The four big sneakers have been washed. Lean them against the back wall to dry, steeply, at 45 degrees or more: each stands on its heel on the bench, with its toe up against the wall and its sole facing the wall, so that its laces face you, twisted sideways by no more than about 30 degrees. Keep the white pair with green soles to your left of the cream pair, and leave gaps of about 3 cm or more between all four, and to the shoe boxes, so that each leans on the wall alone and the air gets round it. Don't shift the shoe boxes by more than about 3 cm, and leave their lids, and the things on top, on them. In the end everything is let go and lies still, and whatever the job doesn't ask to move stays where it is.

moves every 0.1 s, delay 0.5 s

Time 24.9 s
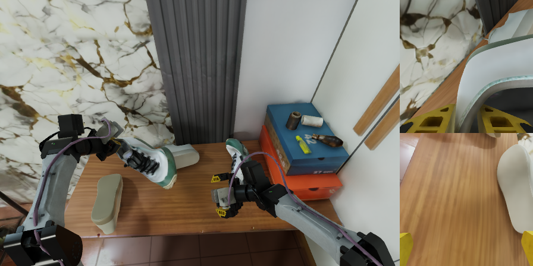C546 R512677339423561522484450585095 L418651385534562570576526441017

R529476495480518497500 L469543508486477478490
R528474496481518497500 L469542506487478478490
R527472497483517498500 L468541506488478478490
R525470498486516499500 L467542505489478478490
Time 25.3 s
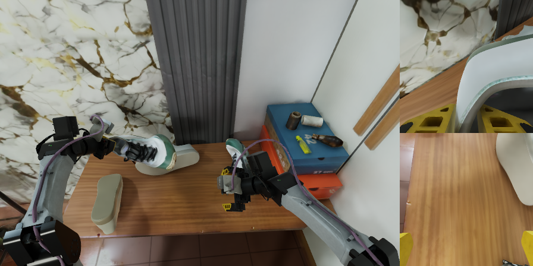C546 R519670341430568521499469595095 L411654387530560574590507457017

R524471498488515499500 L467542504489478478490
R521473497491513499500 L467542503490478478490
R518474498493511499500 L466541503491478478490
R513480496496507499500 L466542502492478478490
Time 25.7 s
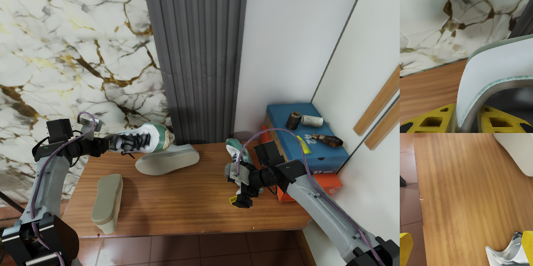C546 R526665342436574519514487598095 L404656389527559577596490475017

R509485496499504500500 L466541501493478478490
R506489495 L466541500493478478490
R505489497 L466540500494478478490
R504488498504501500500 L466539500495477479490
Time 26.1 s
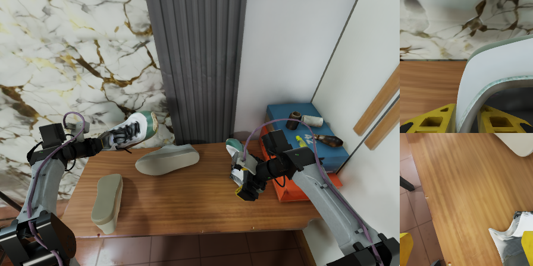C546 R532657344440578518530502595095 L394660389521556580595467498017

R504488499504501500500 L467541500496477479490
R503488499504500500500 L467542500496477480490
R502488499504500500500 L467542500497477480490
R501490499504500500500 L466541502498476481490
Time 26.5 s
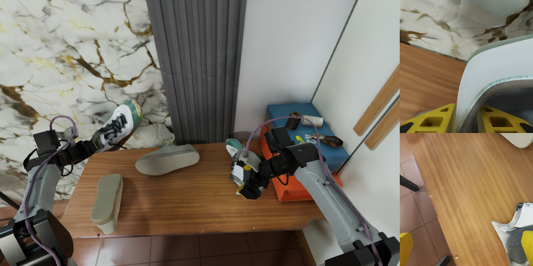C546 R534656344441580516535507594095 L386665389515554582584449518017

R501494498 L465544504498476482490
R500497499 L466545506498476484490
L466546506498476485490
L468548505497477487490
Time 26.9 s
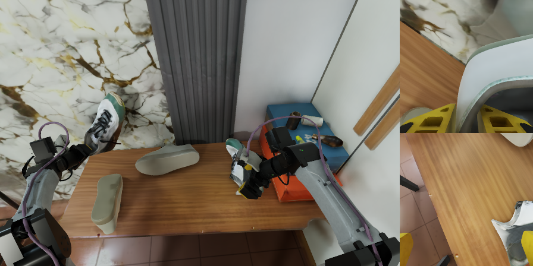C546 R535655344442580517535507593095 L380670388510552585565432534017

L469548504496478490490
L472550501493481493490
L476552497490484495490
L480552494489488498490
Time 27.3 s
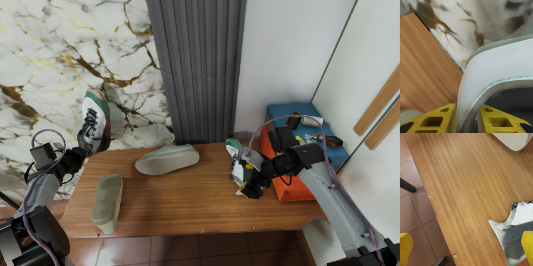C546 R535653343442579519536504593095 L375675389504550587542421544017

L484552492487491500490
L486550490487493501490
L488550488486494502490
L489552486485495502490
